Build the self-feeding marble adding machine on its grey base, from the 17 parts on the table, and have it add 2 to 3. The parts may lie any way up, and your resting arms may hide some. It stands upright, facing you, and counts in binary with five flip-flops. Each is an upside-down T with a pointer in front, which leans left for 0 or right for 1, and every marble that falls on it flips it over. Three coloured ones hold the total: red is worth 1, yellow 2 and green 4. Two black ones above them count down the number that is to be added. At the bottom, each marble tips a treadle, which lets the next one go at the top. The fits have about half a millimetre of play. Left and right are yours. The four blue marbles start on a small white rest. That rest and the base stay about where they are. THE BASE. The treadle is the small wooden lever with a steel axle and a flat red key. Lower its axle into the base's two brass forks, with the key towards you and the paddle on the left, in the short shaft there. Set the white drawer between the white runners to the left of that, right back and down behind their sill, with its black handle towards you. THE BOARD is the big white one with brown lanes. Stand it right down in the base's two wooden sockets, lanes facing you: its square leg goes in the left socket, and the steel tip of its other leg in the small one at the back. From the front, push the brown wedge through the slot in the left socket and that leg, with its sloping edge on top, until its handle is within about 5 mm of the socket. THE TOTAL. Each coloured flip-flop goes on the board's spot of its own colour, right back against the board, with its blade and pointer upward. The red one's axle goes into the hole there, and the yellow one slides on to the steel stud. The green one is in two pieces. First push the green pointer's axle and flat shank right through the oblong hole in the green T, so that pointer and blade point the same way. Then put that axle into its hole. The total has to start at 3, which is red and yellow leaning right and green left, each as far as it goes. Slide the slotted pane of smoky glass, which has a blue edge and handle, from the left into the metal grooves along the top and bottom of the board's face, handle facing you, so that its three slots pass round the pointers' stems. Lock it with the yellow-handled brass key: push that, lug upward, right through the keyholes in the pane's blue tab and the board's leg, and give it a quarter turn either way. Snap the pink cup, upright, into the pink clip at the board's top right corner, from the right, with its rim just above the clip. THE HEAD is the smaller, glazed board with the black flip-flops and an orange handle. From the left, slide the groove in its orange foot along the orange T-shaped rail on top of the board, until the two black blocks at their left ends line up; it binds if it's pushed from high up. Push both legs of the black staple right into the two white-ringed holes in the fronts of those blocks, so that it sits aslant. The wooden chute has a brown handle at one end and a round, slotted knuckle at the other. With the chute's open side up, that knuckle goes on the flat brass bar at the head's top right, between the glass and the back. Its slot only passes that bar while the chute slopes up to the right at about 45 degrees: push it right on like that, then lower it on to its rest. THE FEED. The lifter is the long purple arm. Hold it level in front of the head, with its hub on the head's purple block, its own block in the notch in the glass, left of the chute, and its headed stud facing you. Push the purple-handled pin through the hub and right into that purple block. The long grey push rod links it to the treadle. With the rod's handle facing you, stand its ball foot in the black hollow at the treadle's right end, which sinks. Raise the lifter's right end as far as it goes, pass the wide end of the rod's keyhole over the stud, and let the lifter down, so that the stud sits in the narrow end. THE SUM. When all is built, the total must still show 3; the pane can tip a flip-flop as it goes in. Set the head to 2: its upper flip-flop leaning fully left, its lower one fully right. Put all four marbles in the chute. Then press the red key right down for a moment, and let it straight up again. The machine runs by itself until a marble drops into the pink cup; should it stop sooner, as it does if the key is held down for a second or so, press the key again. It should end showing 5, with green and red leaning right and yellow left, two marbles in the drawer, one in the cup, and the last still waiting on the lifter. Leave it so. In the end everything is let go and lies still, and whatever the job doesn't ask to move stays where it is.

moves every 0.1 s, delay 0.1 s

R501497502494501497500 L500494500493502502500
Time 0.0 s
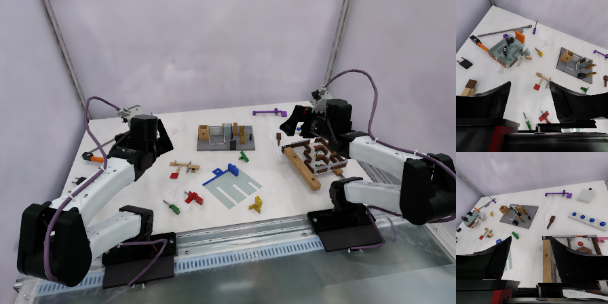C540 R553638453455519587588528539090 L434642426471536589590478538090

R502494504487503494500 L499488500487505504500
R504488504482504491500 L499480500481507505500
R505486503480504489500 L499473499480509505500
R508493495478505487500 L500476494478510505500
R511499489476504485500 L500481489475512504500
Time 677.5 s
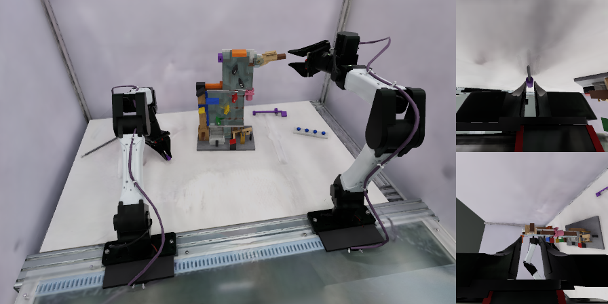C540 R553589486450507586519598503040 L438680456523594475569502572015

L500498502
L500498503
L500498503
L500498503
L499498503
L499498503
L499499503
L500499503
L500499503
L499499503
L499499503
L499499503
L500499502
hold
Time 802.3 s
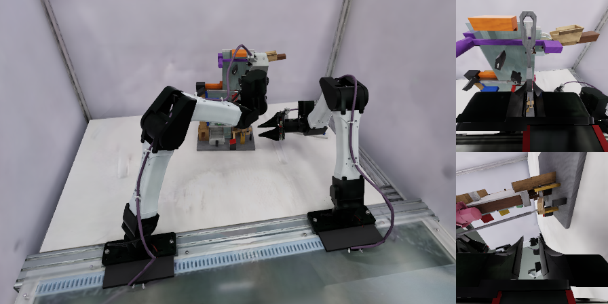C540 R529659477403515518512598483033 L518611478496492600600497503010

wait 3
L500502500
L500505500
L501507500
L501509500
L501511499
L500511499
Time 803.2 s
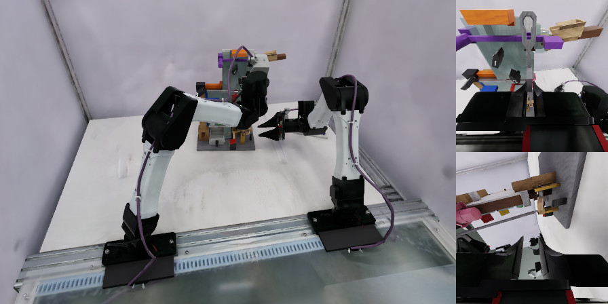C540 R529659477403515518512598483033 L518613478496492600600498503010

L500511499
L499511500
L499509500
L498506499
L498503499
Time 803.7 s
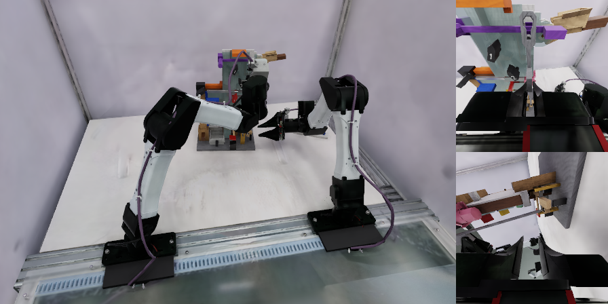C540 R529659477403515518512598483033 L519617478497493600600498503010

L498501499
L498500499
L498500499
L498500499
hold
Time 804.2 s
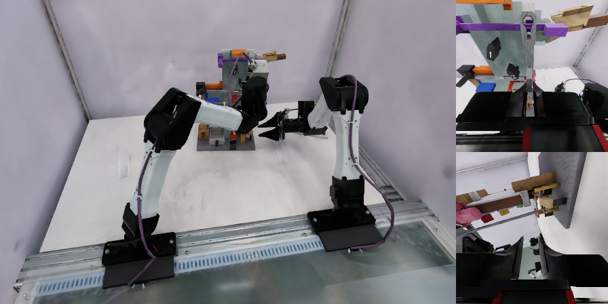C540 R529659477403515518512598483033 L519617478496492600600498503010

hold
hold
hold
hold
R509483497500504499500
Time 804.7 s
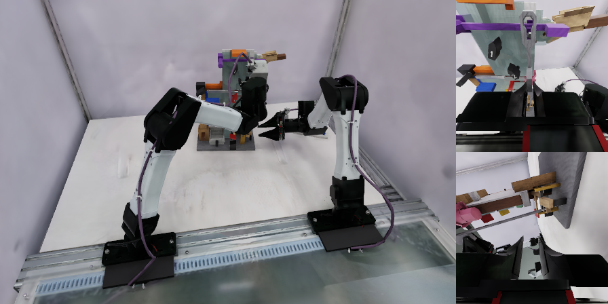C540 R529659477403515518512598483033 L518617478496492600600497504010

R517466495500509499500
R524446488502513498495
R527431486505517498495
R527429487507520497500
R524436486505522497500
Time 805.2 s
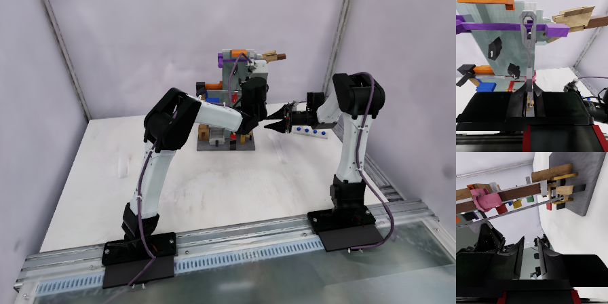C540 R534643472405514527511598486029 L518617478496492600600497504010

R516451492502520498500
R510461499500518499500
R506468506500516500500
R504470509499516500500
R502454515502519502500
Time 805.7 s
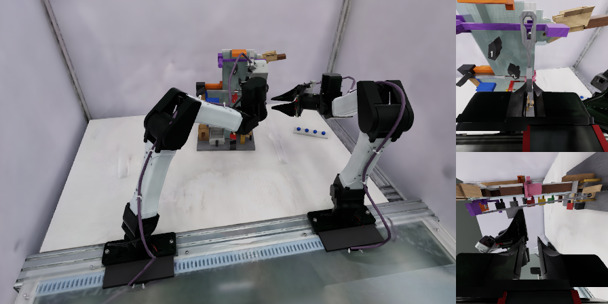C540 R538622468411512544510599493028 L518617478496492600600497504010

R499435520506522503500
R497423524509523506500
R498422526509523507500
R501441525506520507500
R504458525503518507500
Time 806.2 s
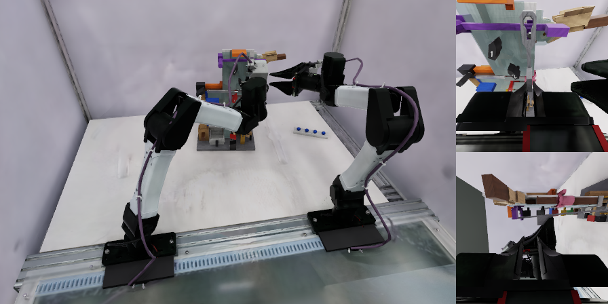C540 R535597473421502561504600501028 L518617478496492600600497504010

R506477519501514505500
R506487514500511503500
R506492510500508502500
R506492508501506502500
R505491507502505501500
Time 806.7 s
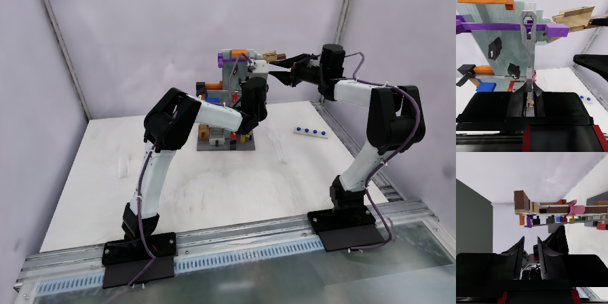C540 R535594476426501567501600500028 L518617478496492600600497504010

R505491506502505501500
R504491505502504501500
R503494504502503501500
R502496502
R501498500
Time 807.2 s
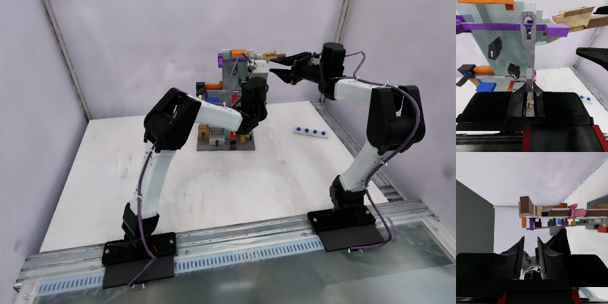C540 R536592477428500570500600500028 L518617478496492600600497504010

R500498499
R500498499
R500498499
R500498499
hold
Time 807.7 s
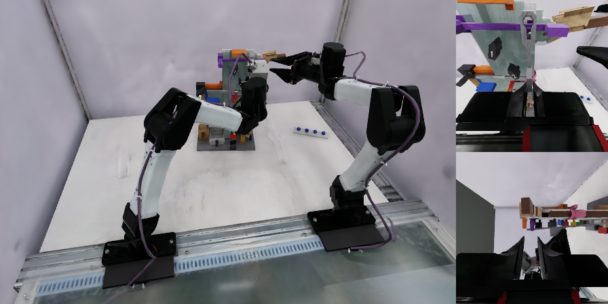C540 R536592478429499570500600501028 L518617478496492600600497504010

hold
hold
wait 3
R495501504
R491501509
R487500512
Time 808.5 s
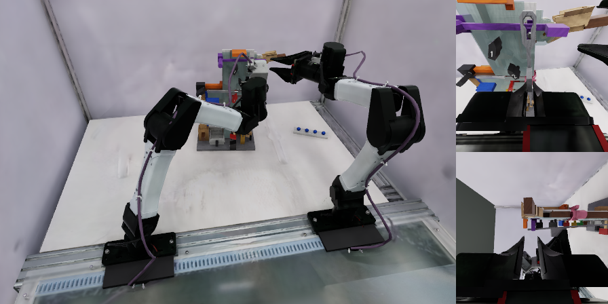C540 R536591478429498570500600502028 L518617478496492600600497504010

R486500515
R488500515
R493500511
R493499510
R493499510
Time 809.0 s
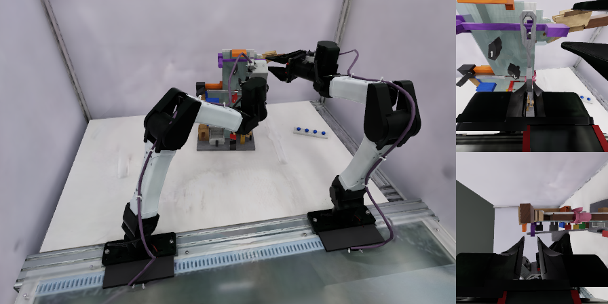C540 R532592481428499569500600501028 L518617478496492600600497504010

R491498512
R491499512
R492500511
R494501508
R496500506
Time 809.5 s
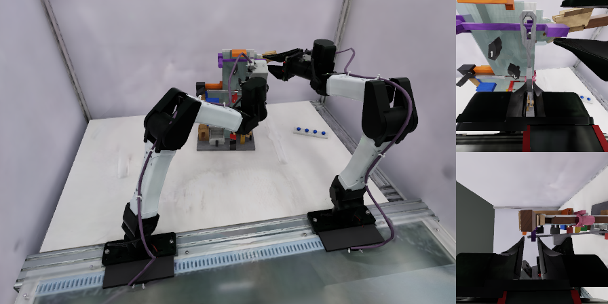C540 R530591483428499569500600501028 L518617478496492600600497504010

R497500506
R497500505
R497500505
R498501504
R499501503
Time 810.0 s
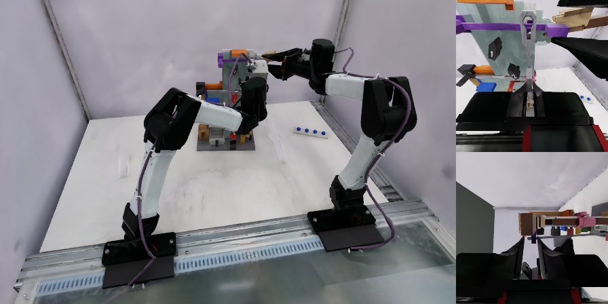C540 R529591484428499570500600502028 L518617478496492600600497504010

hold
hold
hold
R500496499
R500494499
R500491499
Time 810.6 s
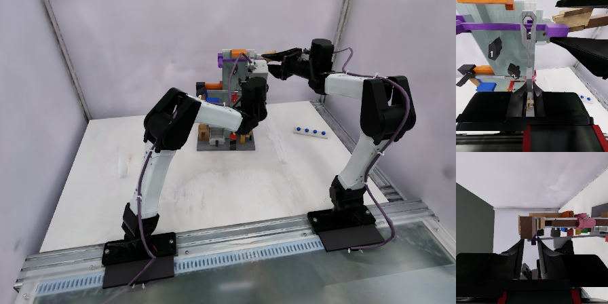C540 R529591484429498570499600502028 L518617478496492600600497504010

R500491499
R500493499
R500494499
R500496498497500499500
R500496498497500499500
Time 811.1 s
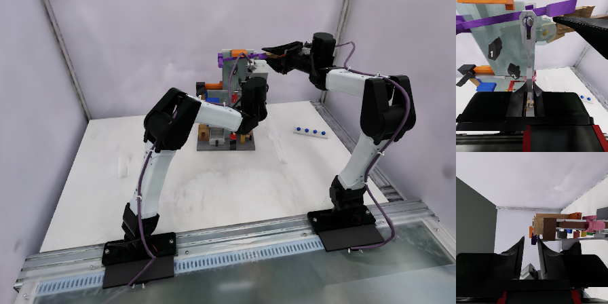C540 R529585485429496570499600505028 L518617478496492600600497504009

R500499498496500499500
R500500498497500499500
hold
R500500498
R500500498
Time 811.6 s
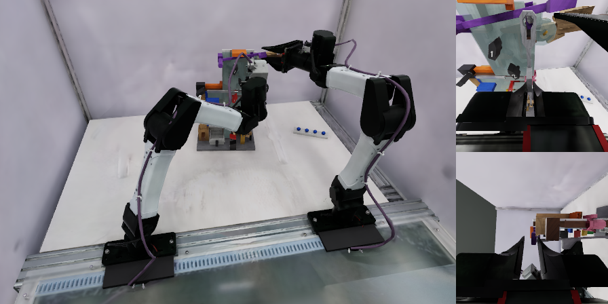C540 R529585485429498570499600502028 L518617478496492600600497504010

R500500498
R500500498
R500500498
R500499498
R500499498
R500499498
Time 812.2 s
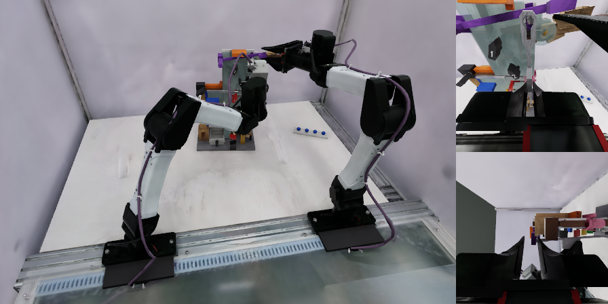C540 R529585485429499570500600501028 L518617478496492600600497504010

R501498498
R501498498
R501498498
R501498498
R501498498
R501498499
R500499499
hold
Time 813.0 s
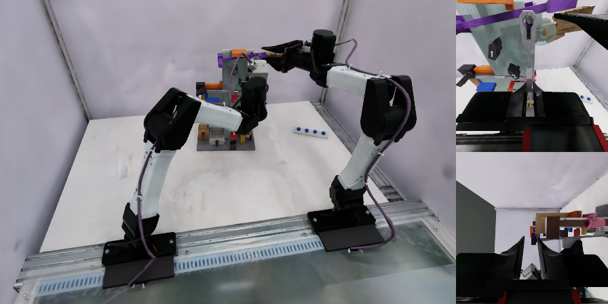C540 R529585484429499570500600501028 L518617478496492600600497504010

hold
L500500502499500499491
L500499504
L501498503
L502499502
L503499501
L502499502
L502499502
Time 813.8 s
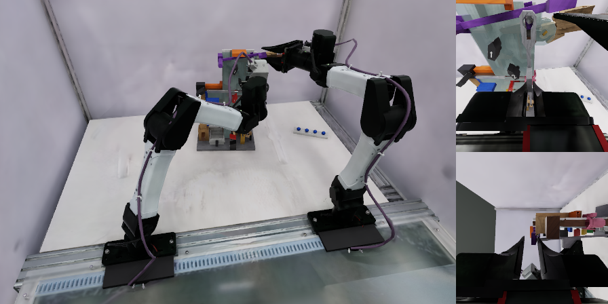C540 R529585484429499570500600501028 L518617478496492600600498504010

L502499501
L502499501
L502499501
L502499501
L502499501
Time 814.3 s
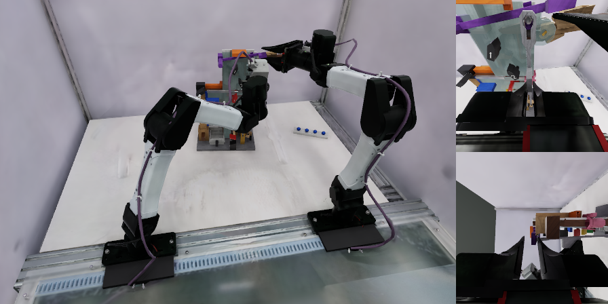C540 R529585484429499570500600501028 L519617478496493600600498504010

L502499501
L502499501
L502499501
L502499500
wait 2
L501499502499500499491
L500499504
L500499505498500500491
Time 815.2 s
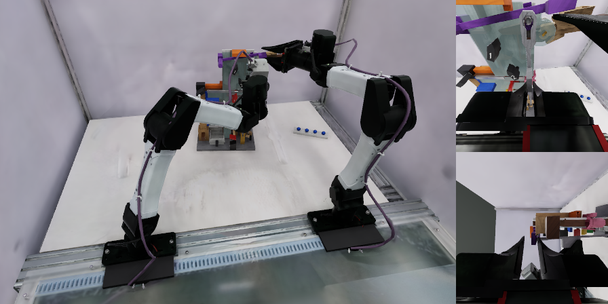C540 R529585484429499570500600501028 L519616479496494600600498504010

L500502505
L500503506497500500491
L500504507497500500491
L500504507497500500491
L501506507497501500491
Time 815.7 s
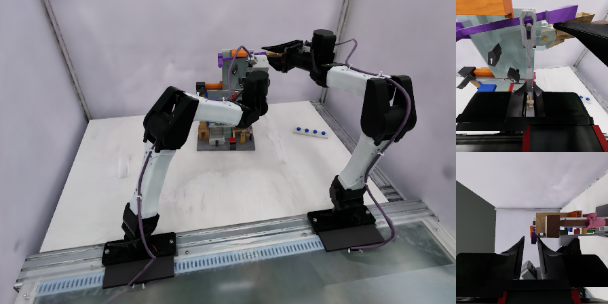C540 R529584484429499570500600501028 L518614480495496600600497505010

L501507506
L501508505
L501508505
L501508504
L502508504
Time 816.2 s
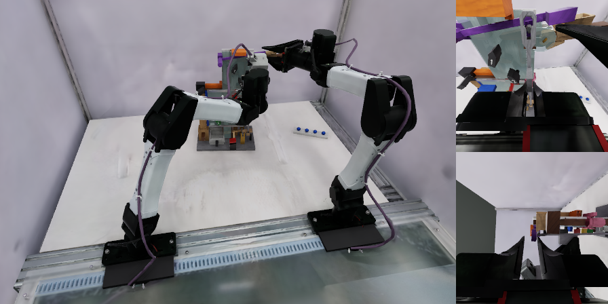C540 R529584484429499571500600502028 L518614481496497600600497504010

L501507503
L501505502
hold
hold
hold
